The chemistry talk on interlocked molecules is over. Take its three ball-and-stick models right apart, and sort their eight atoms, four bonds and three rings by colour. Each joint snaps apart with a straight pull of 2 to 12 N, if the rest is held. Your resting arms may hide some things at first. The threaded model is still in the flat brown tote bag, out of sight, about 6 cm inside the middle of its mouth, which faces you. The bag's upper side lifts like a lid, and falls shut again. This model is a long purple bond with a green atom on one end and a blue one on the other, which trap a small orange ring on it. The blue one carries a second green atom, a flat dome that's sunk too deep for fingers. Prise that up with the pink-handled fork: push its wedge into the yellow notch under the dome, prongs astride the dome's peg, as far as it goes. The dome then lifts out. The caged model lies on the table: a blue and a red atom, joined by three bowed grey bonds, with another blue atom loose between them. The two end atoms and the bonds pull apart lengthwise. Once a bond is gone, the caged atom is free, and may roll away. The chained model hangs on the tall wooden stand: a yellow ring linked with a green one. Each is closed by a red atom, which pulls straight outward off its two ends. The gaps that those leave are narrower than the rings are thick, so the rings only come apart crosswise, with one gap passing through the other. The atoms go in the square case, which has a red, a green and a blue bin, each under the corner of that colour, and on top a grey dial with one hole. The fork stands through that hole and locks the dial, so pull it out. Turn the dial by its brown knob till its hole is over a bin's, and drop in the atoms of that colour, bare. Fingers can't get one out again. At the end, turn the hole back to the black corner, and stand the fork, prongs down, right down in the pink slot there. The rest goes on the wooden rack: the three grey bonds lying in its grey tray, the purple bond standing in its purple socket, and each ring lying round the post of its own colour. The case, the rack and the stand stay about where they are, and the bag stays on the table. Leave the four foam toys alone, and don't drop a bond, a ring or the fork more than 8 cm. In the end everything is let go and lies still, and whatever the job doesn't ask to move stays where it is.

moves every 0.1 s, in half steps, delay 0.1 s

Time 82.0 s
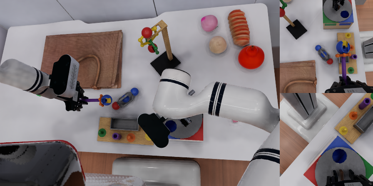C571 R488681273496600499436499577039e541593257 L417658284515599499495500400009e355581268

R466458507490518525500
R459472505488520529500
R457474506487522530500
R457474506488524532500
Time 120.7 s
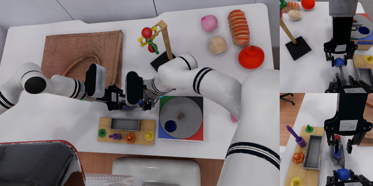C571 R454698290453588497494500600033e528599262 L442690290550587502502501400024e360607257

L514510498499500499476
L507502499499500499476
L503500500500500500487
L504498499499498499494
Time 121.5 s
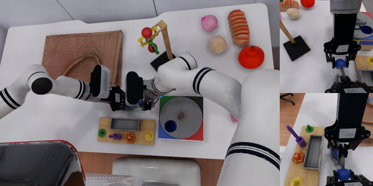C571 R454698290453588497494500600033e528599262 L444692290550587502503500400007e362609257

R508500500
R516500499
R521500500
R517500501
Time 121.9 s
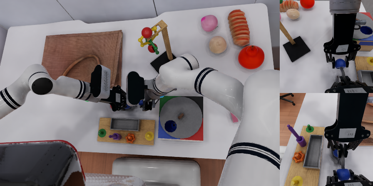C571 R455698290452588497494500600033e529598261 L444692290550587502503500400007e362609257

R514500501
R514500501
R517502501
R516500499
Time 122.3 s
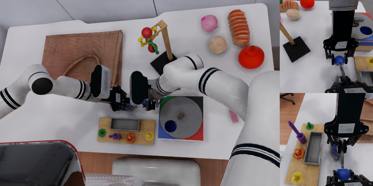C571 R458698290453588497494500600033e531598261 L444692290550587502503500400007e362609257

R514500501
R508498500
hold
hold
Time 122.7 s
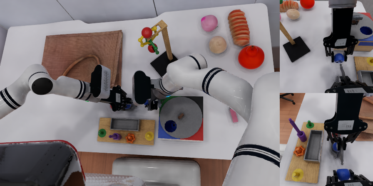C571 R460698290453588497494500600033e532598260 L444692290550587502503500400007e362609257

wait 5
R504472496
R509442489
R513438494501500499490
R531456483503502497490 L499484499
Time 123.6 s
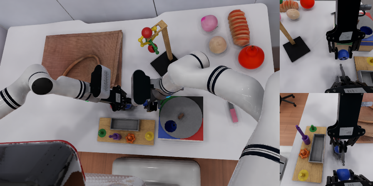C571 R460691288452588497495501600033e536594260 L444692290550587502503500400007e362608258

R543468464 L497466497497500500494
R549478456501504499490 L499460499
R551480458 L494480476487504498494
R552480453501504499490 L490500450477508499494
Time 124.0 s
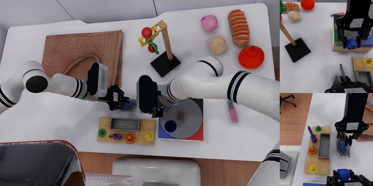C571 R467684281452588498497500600033e546586255 L443687289549587499502498400007e361607259

R551484455 L487508447473504500494
R551486455500504497490 L493510447472504498494
R549488453500506497490 L493514442472506498494
R548490455e540480446 L495512443472506498494
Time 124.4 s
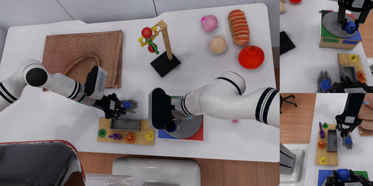C571 R476680271453588499499500600033e554581248 L440690279548586482497481402007e362607259

R530494476e523492463 L502504466485504498494
R515518490 L505512479489502497494
R504530496 L504520478489502497494
R503534495 L503522476489500499494
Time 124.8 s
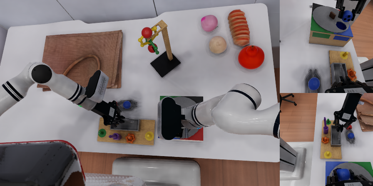C571 R481681266454589500501500600033e559580242 L438694272547583471493471405007e365608259

R500524497 L508514482490500498494
R500512497 L506514489495500497494
R499504499 L509512495
L509510498
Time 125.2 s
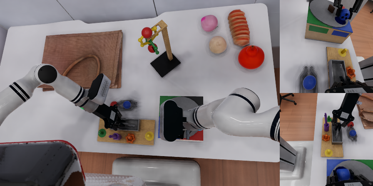C571 R481684265453589500501500600033e558583241 L437697270547582467493466406007e368610259

L509510498
L507508499
L507508499
L507510499
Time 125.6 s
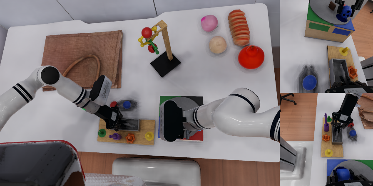C571 R481684265453588500501500600033e558583241 L437700269547582467493466406007e370611259

R500502500500502500514 L510504499
R500500500500502500512 L508498500
R499500499500500500511 L507496502
L507496502
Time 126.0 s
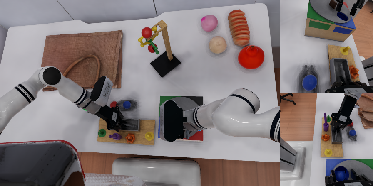C571 R481685266454589501501500600043e558583241 L437702269547582467493466406007e371612259

L508496500
L507496499
L506496500
L503498500500500500514
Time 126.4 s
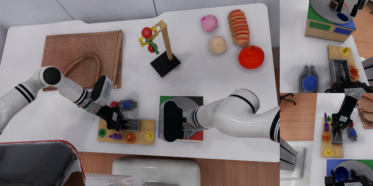C571 R481685265453589501501500600044e558583241 L438701269547582467493466406007e371612259

L501498499500500500512
L501500499500500500509
hold
hold
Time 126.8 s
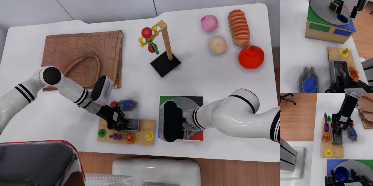C571 R481685265453589501501500600044e558583241 L439701269548581467493466406017e371612259

hold
hold
hold
hold
